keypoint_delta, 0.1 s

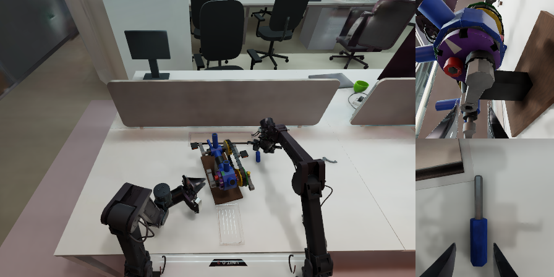R 278 830 670, -5 94 34, 99 10 -14, 37. L -15 760 443, 84 7 53, 1 99 -13, 27. Camera 890, 0 74 67, 100 0 0

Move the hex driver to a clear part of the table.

R501502502499498504507498502 L500500500500496501500505500
